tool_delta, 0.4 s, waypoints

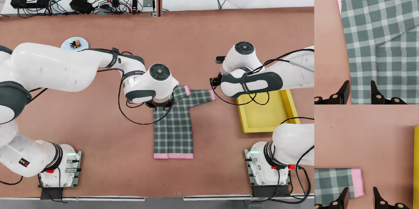R 319 938 461, 0 100 4, 100 0 2, 40. L -3 896 324, 0 100 0, 100 0 1, 35. Camera 1028, -2 93 36, 100 2 0

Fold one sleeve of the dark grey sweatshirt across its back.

R490497508500496500499 L493530543499500498501
